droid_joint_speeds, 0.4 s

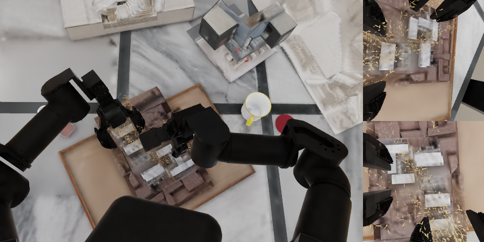R joints -64 -35 87 -121 10 59 71, 349 -32 128, -5 17 -98, 91 42 3, 38. L joints -50 33 -60 -73 0 -24 -98, 358 107 118, -50 -32 -81, -55 84 0, 82. Camera 146 -4 1020, 30 -7 -95, -2 -100 7

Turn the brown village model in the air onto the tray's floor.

[-0.04, 0.06, 0.08, 0.00, 0.05, -0.02, 0.01, 0.53, -0.25, -0.03, -0.38, 0.13, 0.15, -0.11, 0.13, 0.00]
